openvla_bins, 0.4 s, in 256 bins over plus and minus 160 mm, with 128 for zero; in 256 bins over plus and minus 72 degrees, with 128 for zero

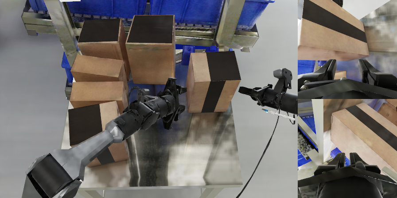R 321 -28 896, -66 -27 70, -70 -11 -71, 9. L 106 0 864, 58 -18 79, -6 96 27, 46. Camera 881, -3 -50 -87

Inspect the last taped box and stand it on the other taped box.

123 113 131 143 126 127 33 128 109 139 133 133 138 150
